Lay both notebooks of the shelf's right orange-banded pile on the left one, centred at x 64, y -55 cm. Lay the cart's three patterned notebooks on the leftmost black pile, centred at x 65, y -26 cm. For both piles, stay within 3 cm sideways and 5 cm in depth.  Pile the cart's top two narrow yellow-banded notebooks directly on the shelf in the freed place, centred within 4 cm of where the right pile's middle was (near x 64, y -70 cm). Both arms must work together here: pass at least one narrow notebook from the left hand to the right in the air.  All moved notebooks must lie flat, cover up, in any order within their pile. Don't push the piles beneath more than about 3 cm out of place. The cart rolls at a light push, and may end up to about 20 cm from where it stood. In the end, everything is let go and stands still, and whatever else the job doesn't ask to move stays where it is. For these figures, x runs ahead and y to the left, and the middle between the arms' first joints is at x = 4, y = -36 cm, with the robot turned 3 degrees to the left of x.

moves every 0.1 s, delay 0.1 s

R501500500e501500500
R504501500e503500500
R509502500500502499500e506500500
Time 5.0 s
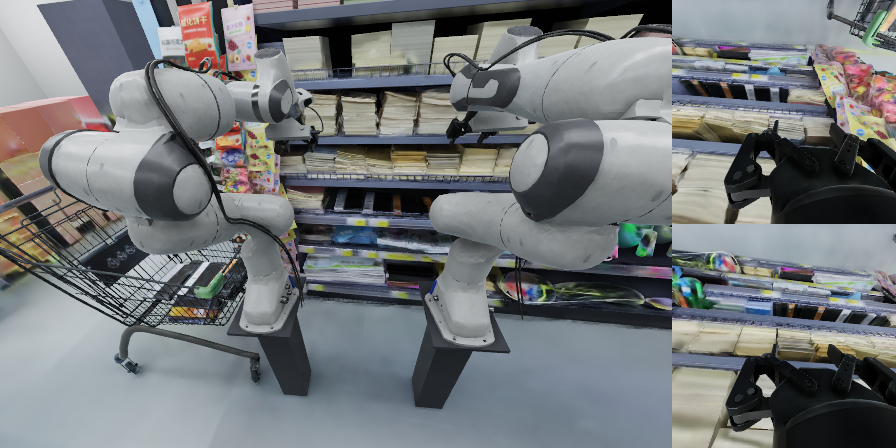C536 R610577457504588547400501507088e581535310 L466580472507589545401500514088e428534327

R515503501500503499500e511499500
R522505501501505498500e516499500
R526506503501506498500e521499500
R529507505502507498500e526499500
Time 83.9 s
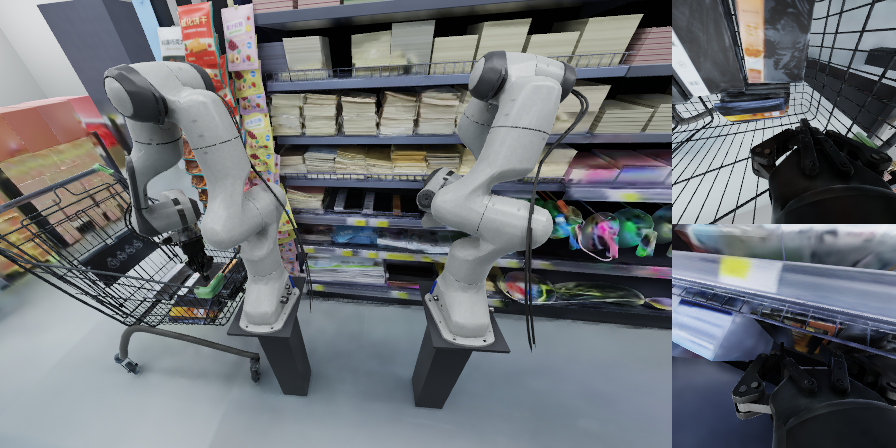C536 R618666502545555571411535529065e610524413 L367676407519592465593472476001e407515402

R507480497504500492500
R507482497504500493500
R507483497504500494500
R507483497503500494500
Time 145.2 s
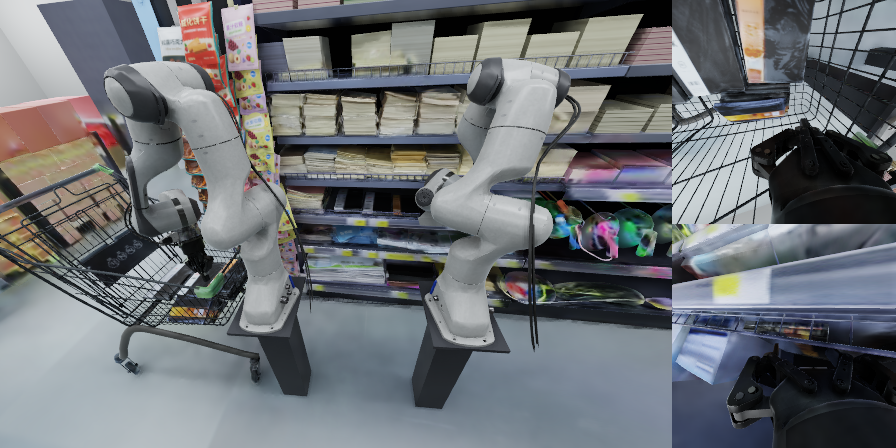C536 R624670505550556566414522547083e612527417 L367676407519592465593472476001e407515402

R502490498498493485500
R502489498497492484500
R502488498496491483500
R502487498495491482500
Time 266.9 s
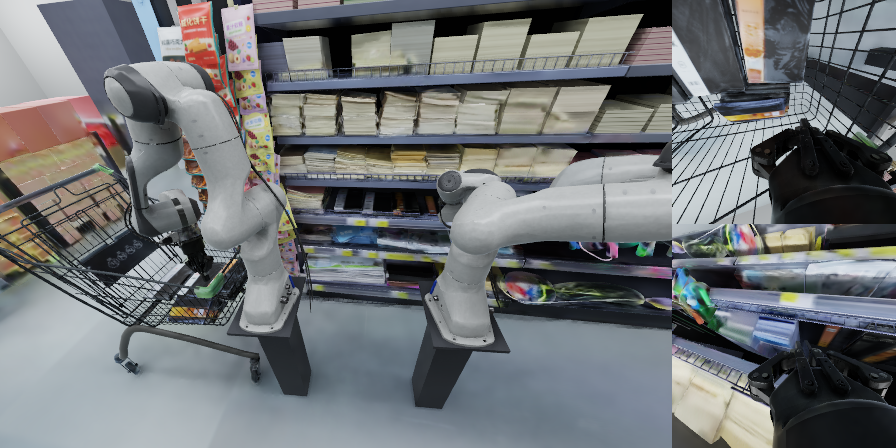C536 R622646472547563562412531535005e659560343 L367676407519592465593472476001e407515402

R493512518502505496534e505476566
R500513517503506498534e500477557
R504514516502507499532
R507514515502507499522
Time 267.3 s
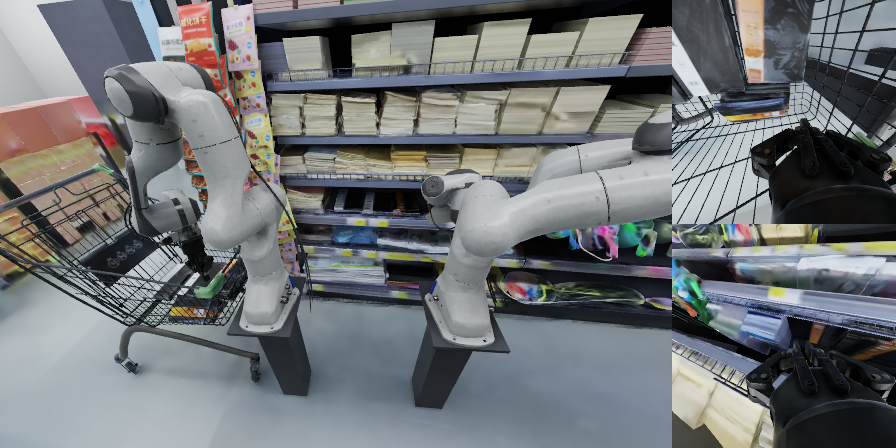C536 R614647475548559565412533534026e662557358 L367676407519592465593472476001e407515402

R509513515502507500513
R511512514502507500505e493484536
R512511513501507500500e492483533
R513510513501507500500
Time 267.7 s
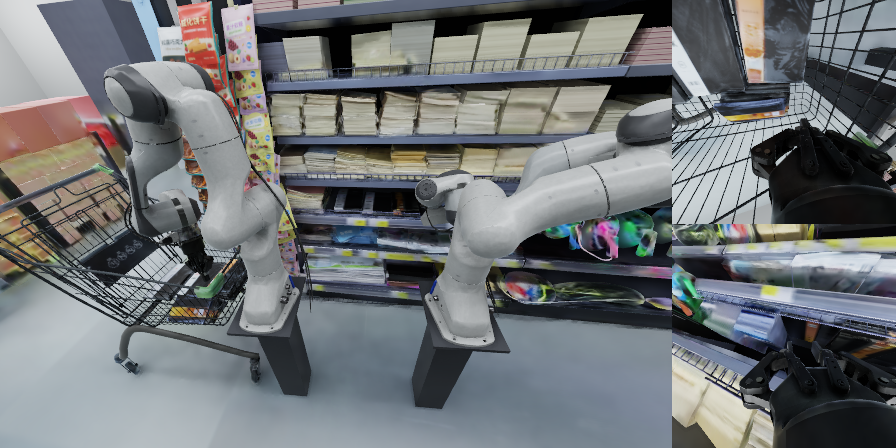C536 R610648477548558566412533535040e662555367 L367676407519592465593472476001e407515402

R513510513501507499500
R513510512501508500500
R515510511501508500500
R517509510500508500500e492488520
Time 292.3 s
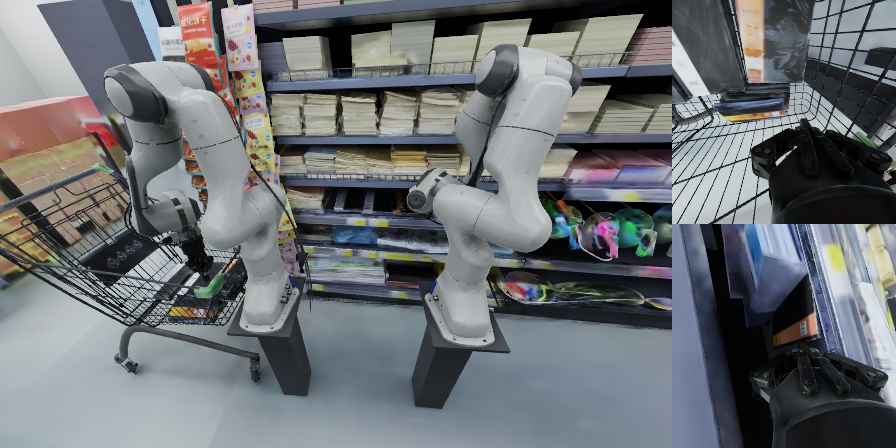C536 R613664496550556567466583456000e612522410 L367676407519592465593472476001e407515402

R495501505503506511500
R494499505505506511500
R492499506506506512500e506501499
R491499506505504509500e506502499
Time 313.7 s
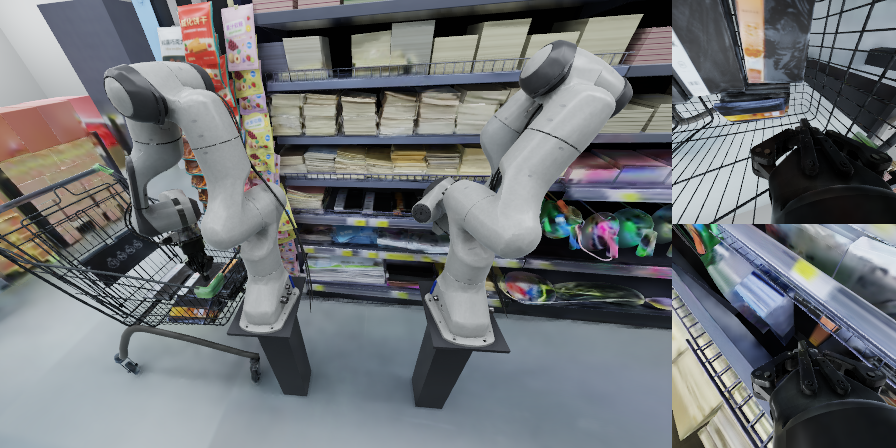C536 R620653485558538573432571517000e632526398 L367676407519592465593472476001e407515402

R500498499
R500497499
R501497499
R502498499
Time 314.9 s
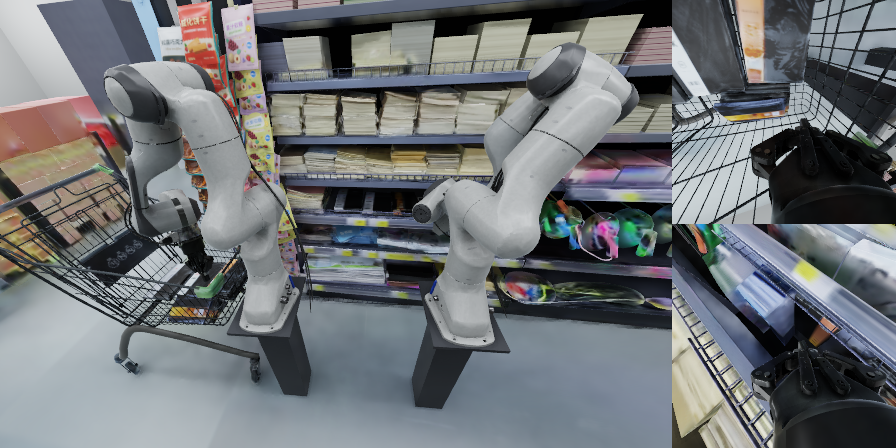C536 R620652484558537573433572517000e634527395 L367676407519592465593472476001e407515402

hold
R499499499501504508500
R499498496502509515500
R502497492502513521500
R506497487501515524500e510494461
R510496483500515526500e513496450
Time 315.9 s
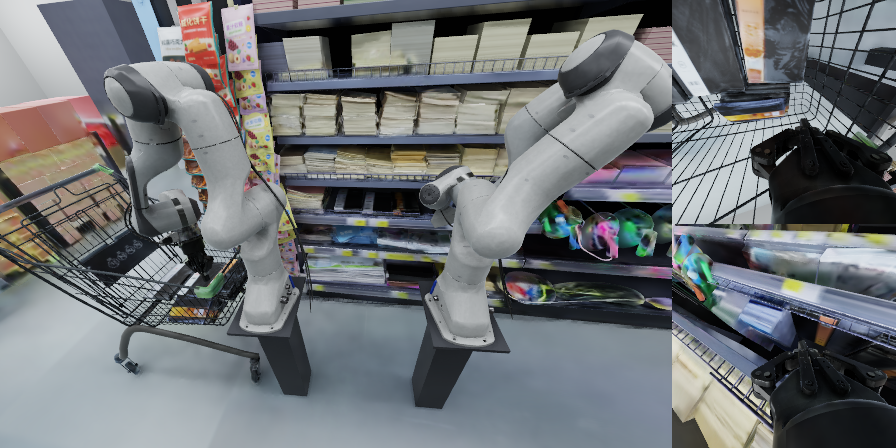C536 R625649477555556563417543535000e637524372 L367676407519592465593472476001e407515402

R535487475501508521500
R537485479501504517500e504521416
R525486488501501512500e500516439
R527486490502500508500
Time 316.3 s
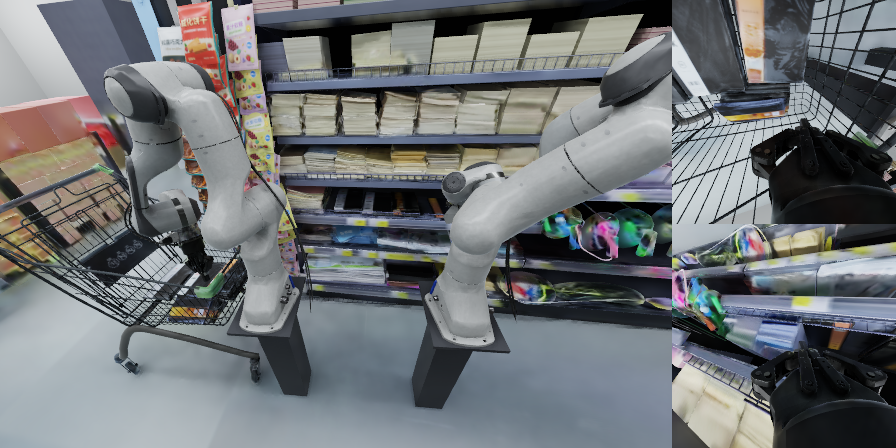C536 R637647468549565558414528542000e637527351 L367676407519592465593472476001e407515402

R530486492502498505500
R537485491502498503500
R533487493501498503500
R536488492501497501500
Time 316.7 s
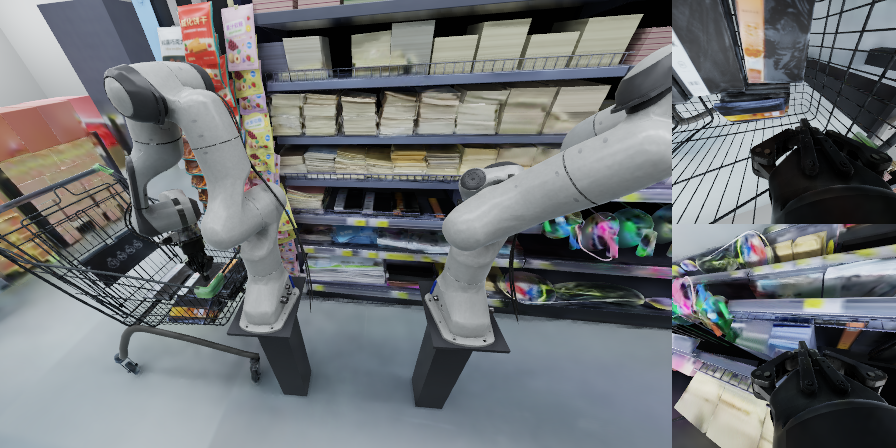C536 R646645464547566558413525542000e634528341 L367676407519592465593472476001e407515402

R538489491501495500500
R544489489502494499500
R536490492502495500500
R538490491502493499500e500514476
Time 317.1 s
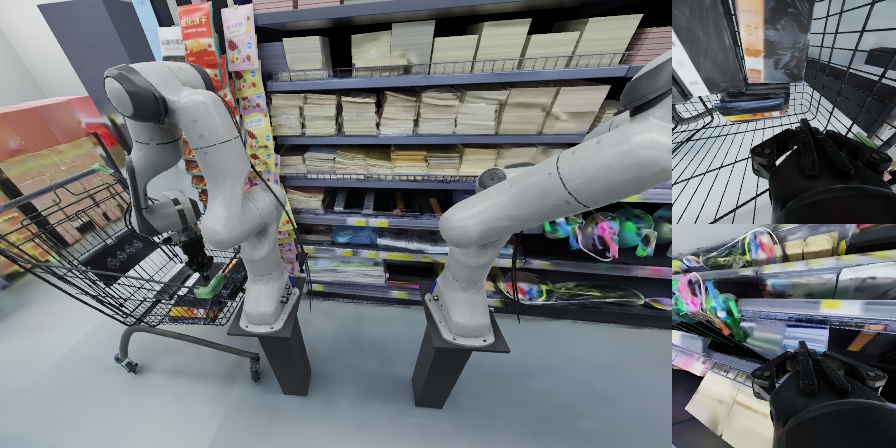C536 R656643460546566559412527539000e631529335 L367676407519592465593472476001e407515402

R539490492502491498500
R545489491502490497500
R537490493502493498500
R538490494502492498500e512532470
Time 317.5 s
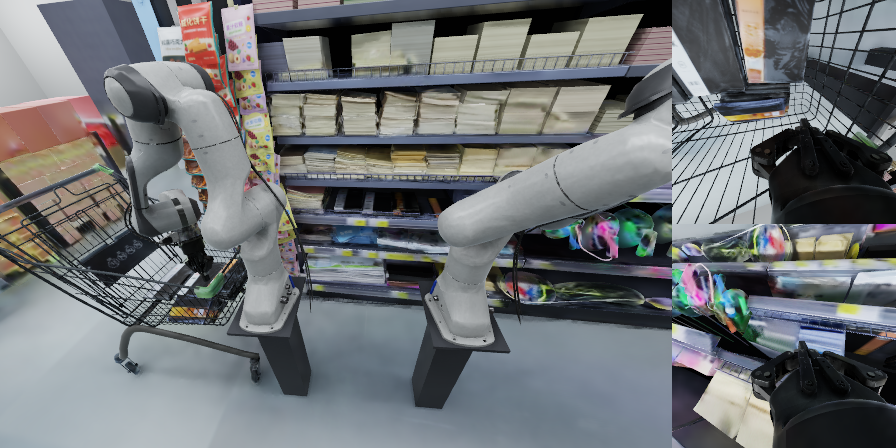C536 R668642455544565562410531532000e630532330 L367676407519592465593472476001e407515402

R540491495503491498500e516538468
R545491494504490498500
R538491497505492499500
R539493500505491498500
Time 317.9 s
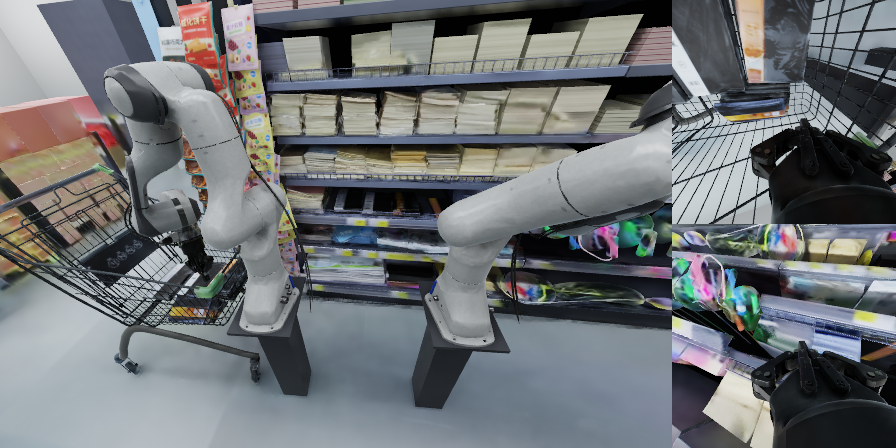C536 R680641451542563565409534526000e633537326 L367676407519592465593472476001e407515402

R541494503506490498500e524546478
R546496504506489497500e528549481
R538497507506491498500
R538499509508492499500
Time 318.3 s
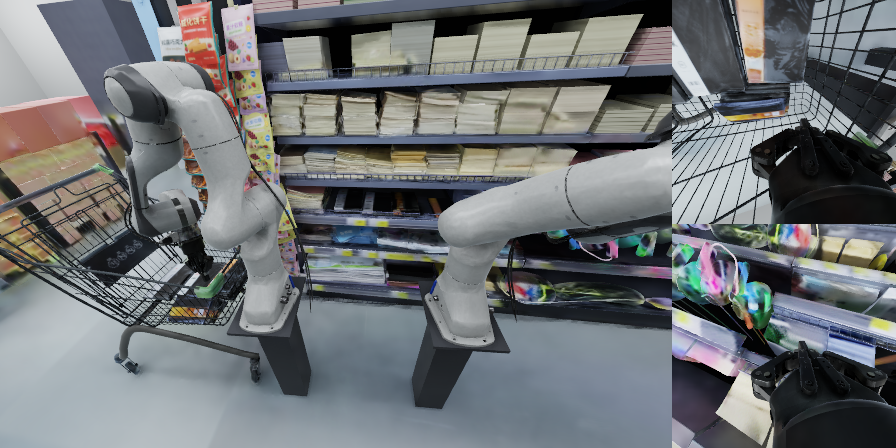C536 R692641449540561569409537519000e637545322 L367676407519592465593472476001e407515402

R540500511509491499500
R546501512510489498500e533558493
R539502511508490498500e529553494
R541504512510491498500
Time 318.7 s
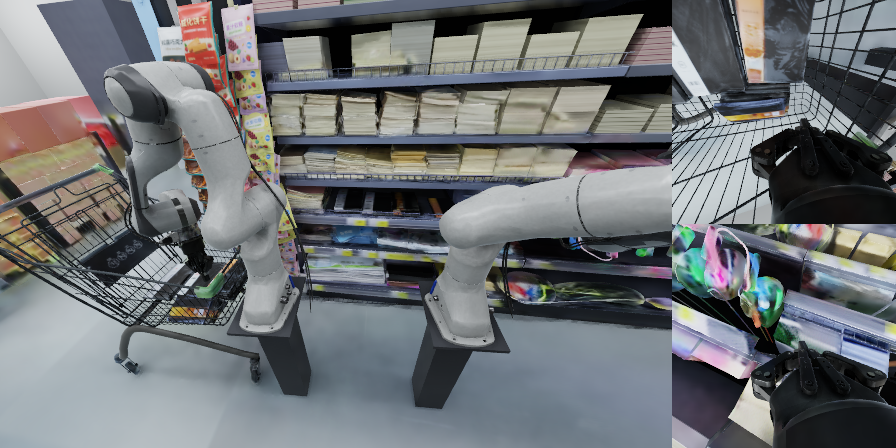C536 R703641449536557574409540514000e643555320 L367676407519592465593472476001e407515402

R542506514511491499500
R545506514512491499500
R539505514511493499500
R535507516510493500500
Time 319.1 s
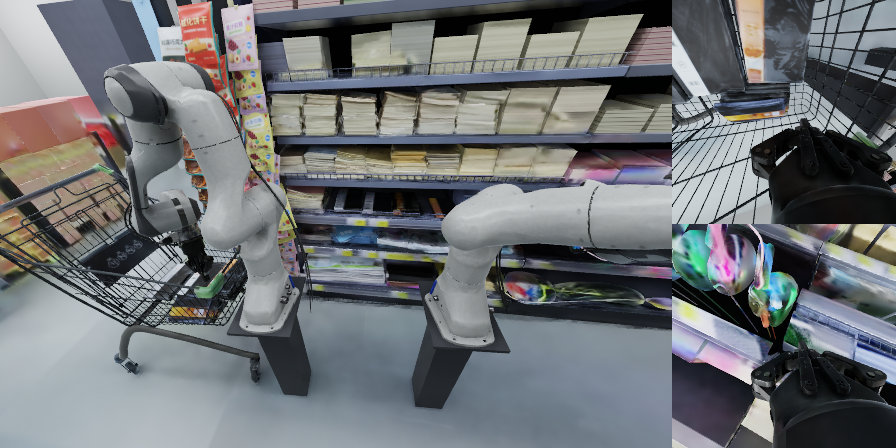C536 R713642449533551580409541511000e648564321 L367676407519592465593472476001e407515402

R530508516509494500500
R527508515508495500500
R524508514508495500500
R520507512507496500500
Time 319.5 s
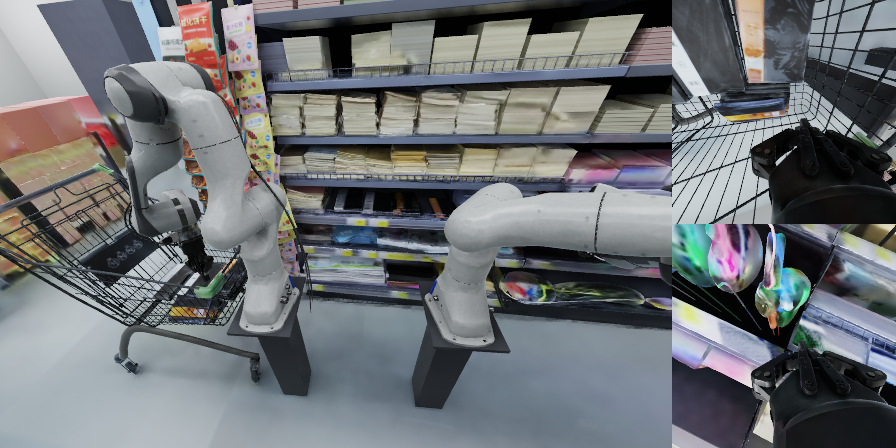C536 R721644452530546584409541510000e654572324 L367676407519592465593472476001e407515402

R516507510506496500500
R514507509505496500500
R513506508505496500500
R512506508505497500500
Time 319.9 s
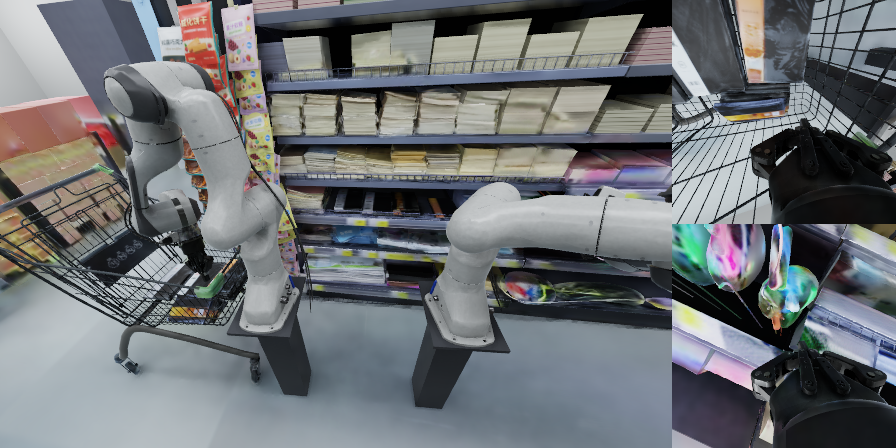C536 R724645453528544585409540509000e656576327 L367676407519592465593472476001e407515402

R512506508505497500500e511513515
R509505507504497500500e509510513
R507505506503498500500
R505504505
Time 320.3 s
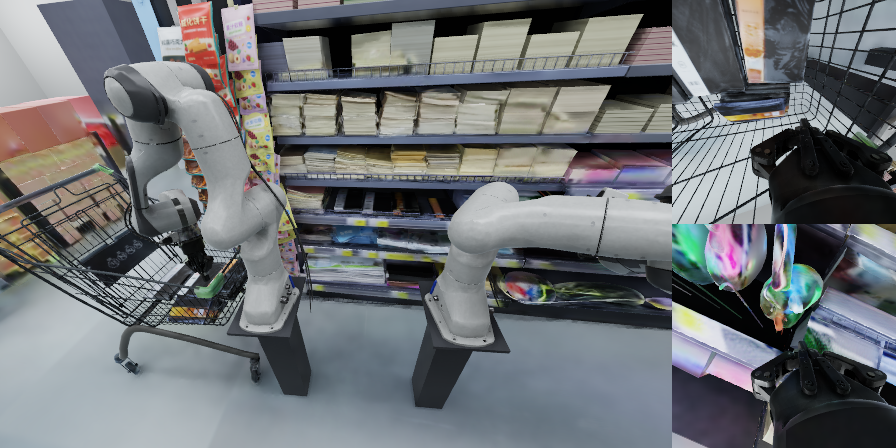C536 R726647454527542587409540509000e658578329 L367676407519592465593472476001e407515402

R505500505
R504499504
R504500504
R504500504
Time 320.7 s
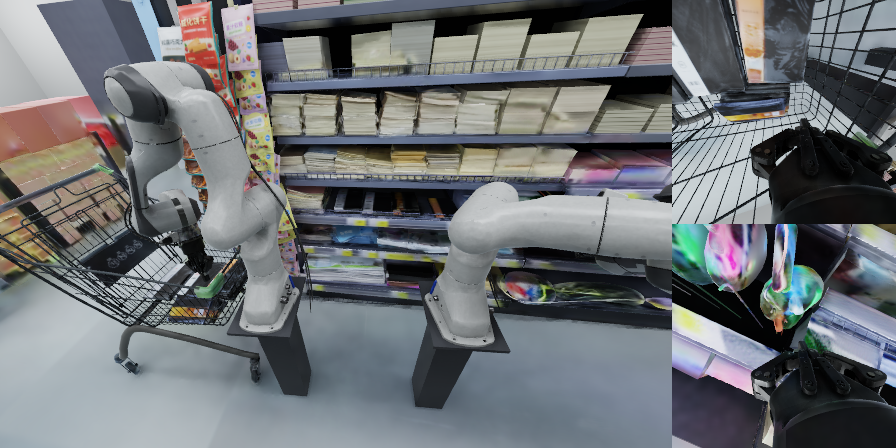C536 R726646454527542587409541509000e658579329 L367676407519592465593472476001e407515402

R503501504
R502501503
R501501502
hold
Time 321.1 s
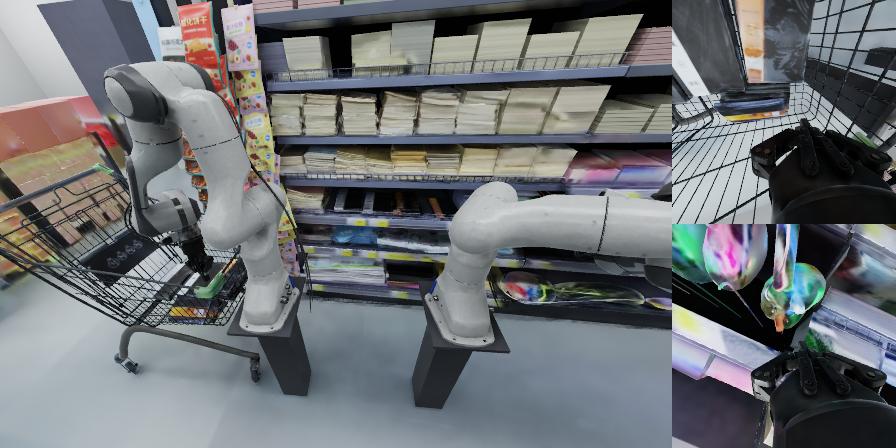C536 R727647455526541587409540508000e659579330 L367676407519592465593472476001e407515402

hold
hold
hold
hold
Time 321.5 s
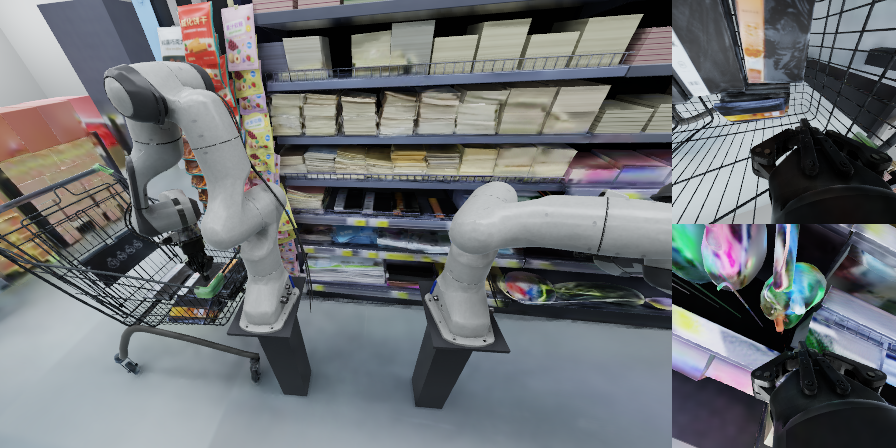C536 R727647455526540588409540509000e659580331 L367676407519592465593472476001e407515402

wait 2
R503505507503499503500
R506511514506499506500
R508517522507499508500
R509520528508499509500
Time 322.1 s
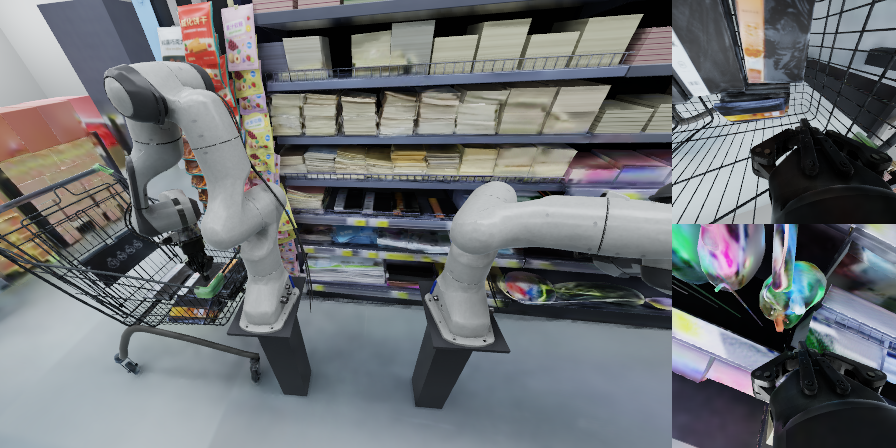C536 R728648456524538589408537509000e661583334 L367676407519592465593472476001e407515402

R508518531507499509500
R508515531506499508500
R508511528505499507500
R508507524503500506500
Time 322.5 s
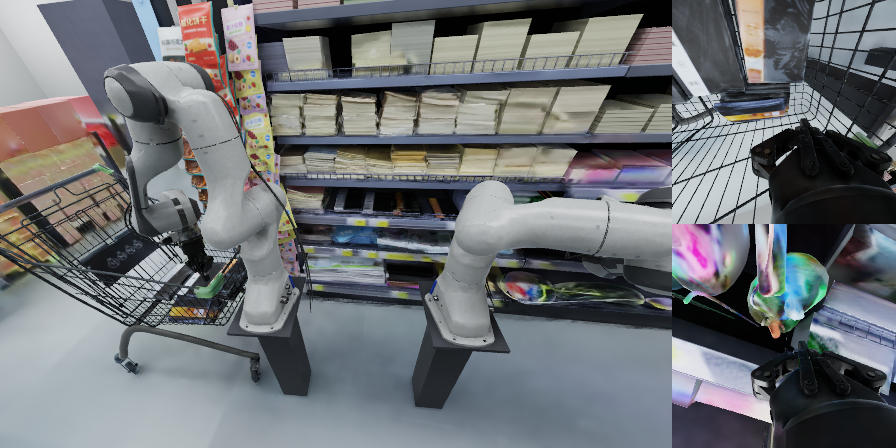C536 R729654465520534592405531509000e665590341 L367676407519592465593472476001e407515402

R508506522502500505500
R508505521502500505500
R507504520501500505500
R506504521501500505500
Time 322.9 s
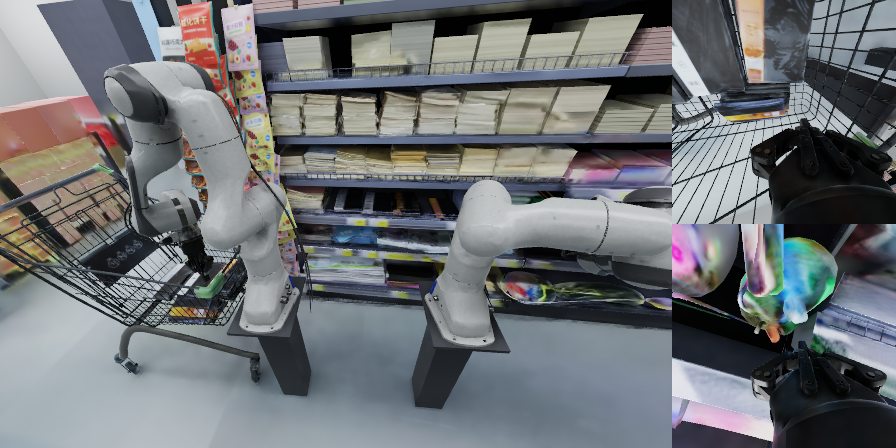C536 R731655471519532593405528509000e667594348 L367676407519592465593472476001e407515402

R505503522501500504500
R505502522500500504500
R503502516500500503500
R501501510500500503500
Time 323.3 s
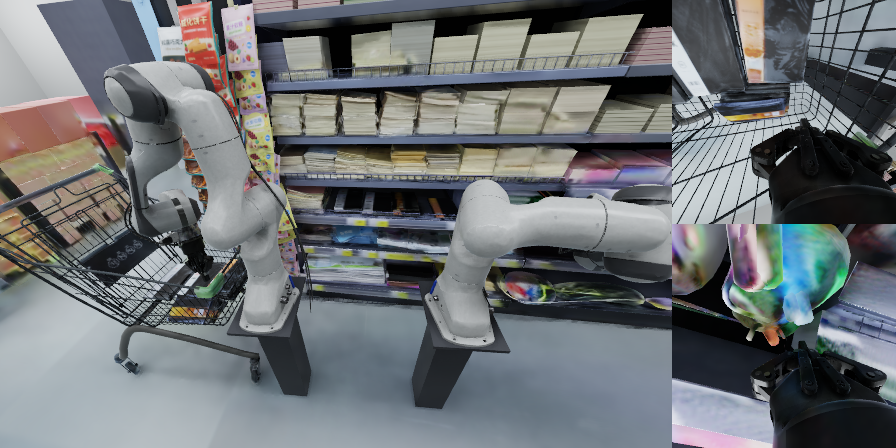C536 R732656477518532593404527509000e668596353 L367676407519592465593472476001e407515402

R499500505500501503500
R498500502500501503500
R496500501500501503500
R495499501500501503500
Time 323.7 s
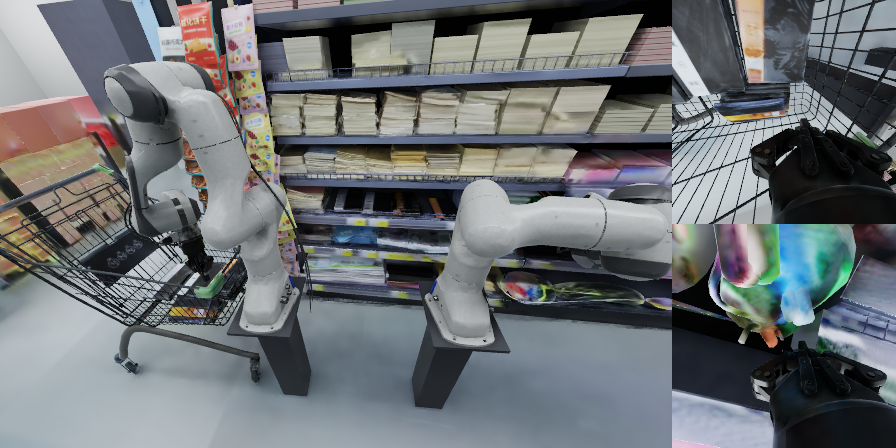C536 R731656478517531593404527509000e668596355 L367676407519592465593472476001e407515402

R495499501500501503500
R494498501
R493498501
R493498501
R492498501
R491498502
R490498502
R489498503
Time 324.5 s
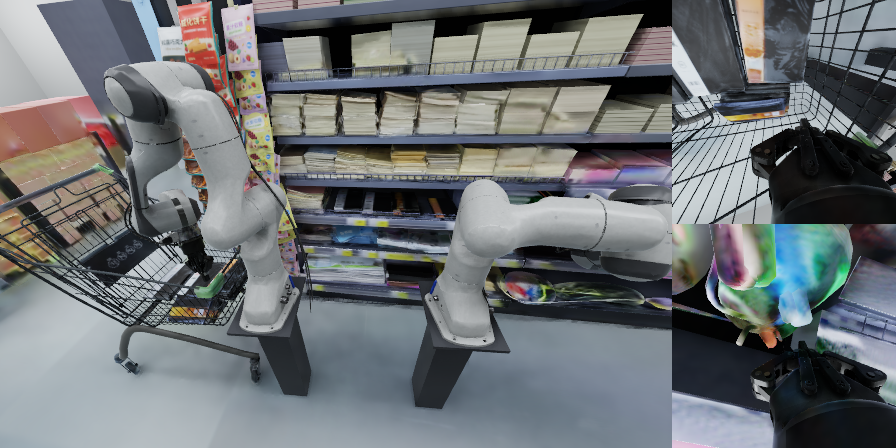C536 R731657478517531593404526509000e668596354 L367676407519592465593472476001e407515402

R488498503
R487498503
R486498503
R485498504
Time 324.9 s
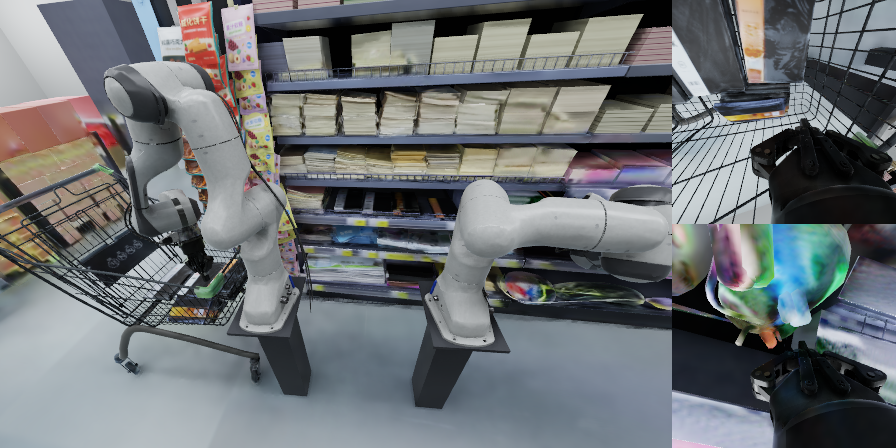C536 R731657478518531593404526510000e668596354 L367676407519592465593472476001e407515402

R484498504
R483498504
R482498504
R481498505
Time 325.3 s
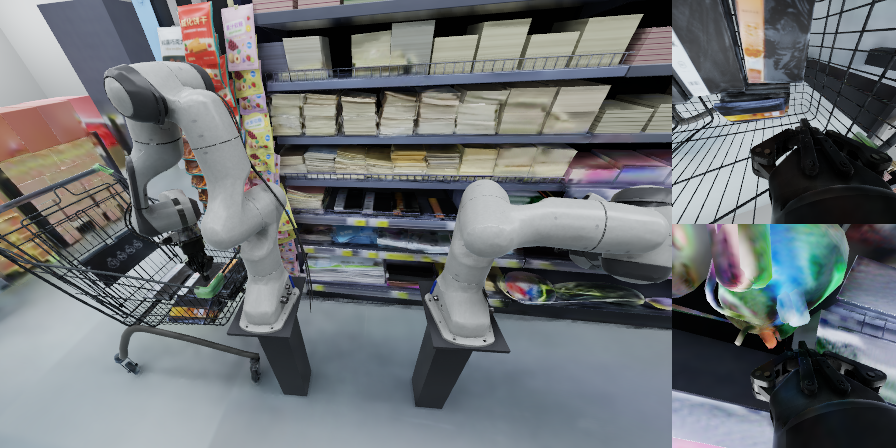C536 R731657478519532593404525511000e668596353 L367676407519592465593472476001e407515402

R480498505
R480498505
R480498506
R479498506
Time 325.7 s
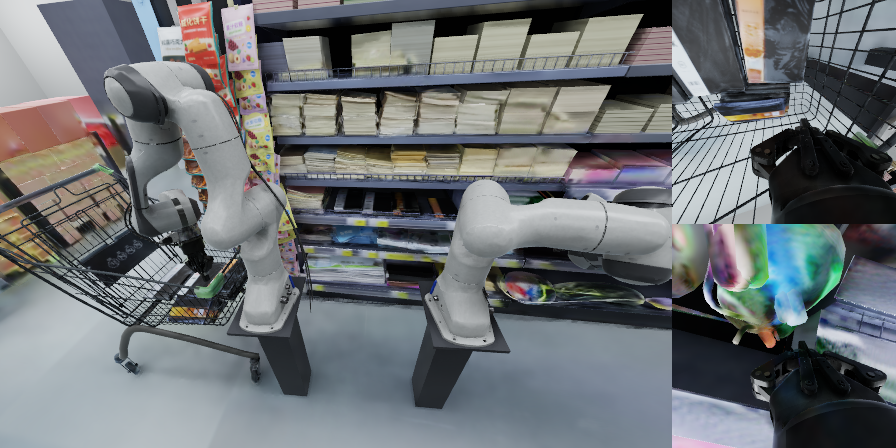C536 R730656478519532593404525511000e668596352 L367676407519592465593472476001e407515402

R479498506
R478498507
R478498507
R478498507
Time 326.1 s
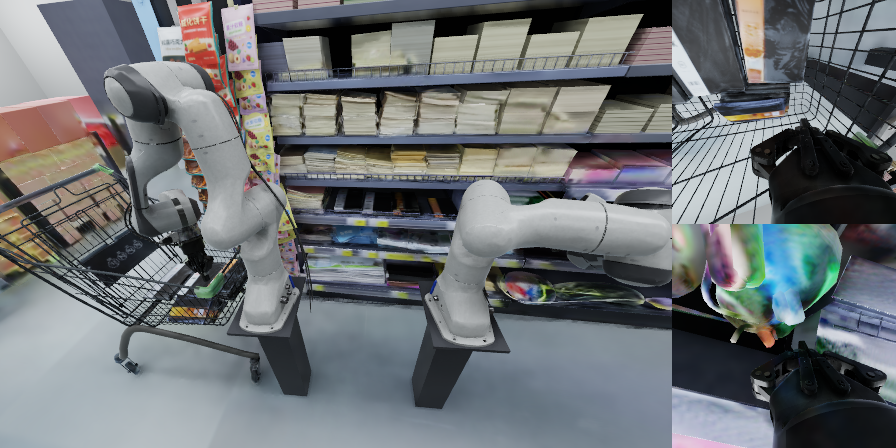C536 R729656478519532593404525511000e667597351 L367676407519592465593472476001e407515402

R479499508
R479499508
R480499508
R480499508
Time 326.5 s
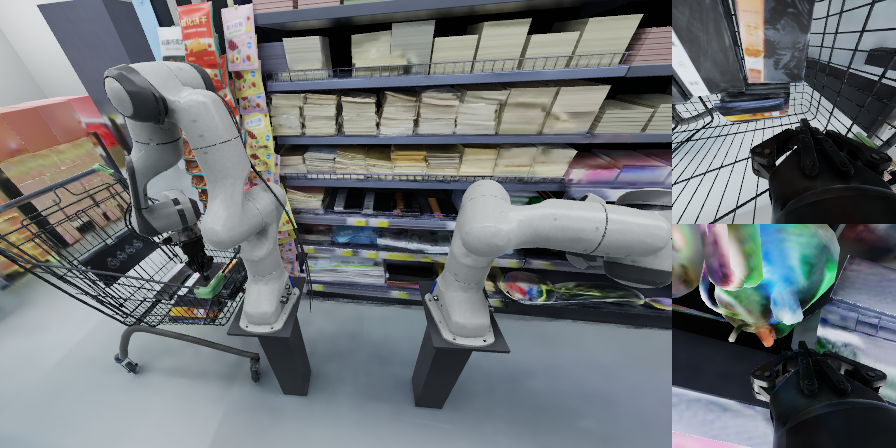C536 R729656477519532593404525512000e667597350 L367676407519592465593472476001e407515402

R480499508
R482499508
R485499507
R489500505
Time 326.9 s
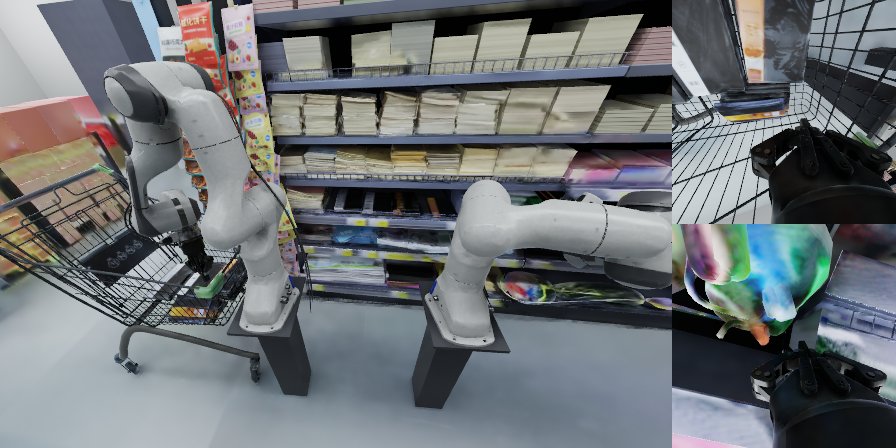C536 R726656479518532593404525510000e667597349 L367676407519592465593472476001e407515402

R492500503
R494501502
R496501502
R496501502
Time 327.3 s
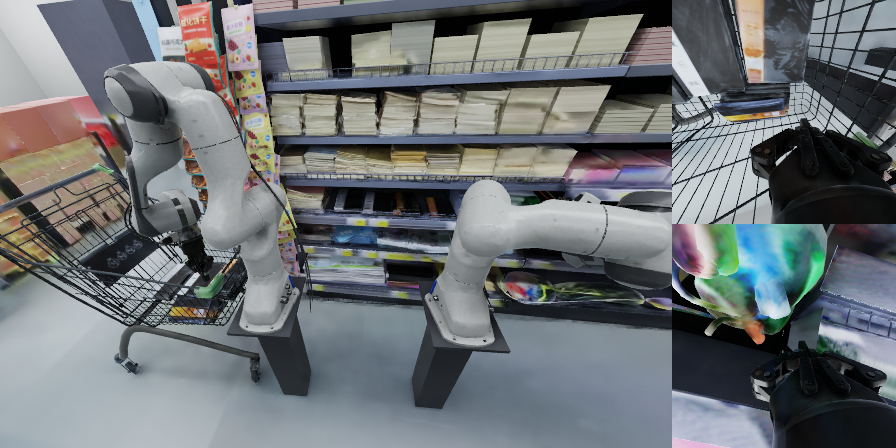C536 R725656479518532593404525510000e667596349 L367676407519592465593472476001e407515402

R496501502
R496501502
R496501502
R496501502
R497501502
R497501502
R497501502
R497501502
R497501502
R500500497
R503499493
R504498489
R505497485
R503493473498500499500
R501490463497501498500
R499485455495502496500
